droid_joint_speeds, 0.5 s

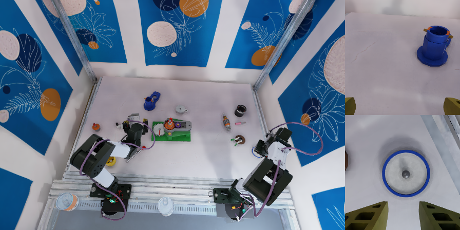R joints -40 75 46 -41 -5 -9, 222 -476 77, 31 -15 -94, -49 -87 -2, 27. L joints -27 90 23 44 -34 -14, 367 226 92, 93 15 -34, 16 -99 -1, 81. Camera -165 18 991, 55 0 -84, 4 -100 3

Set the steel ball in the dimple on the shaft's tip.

[0.00, 0.00, 0.00, 0.00, 0.00, 0.00, 0.72, 0.00, 0.00, 0.00, 0.00, 0.00, 0.00, 0.12]
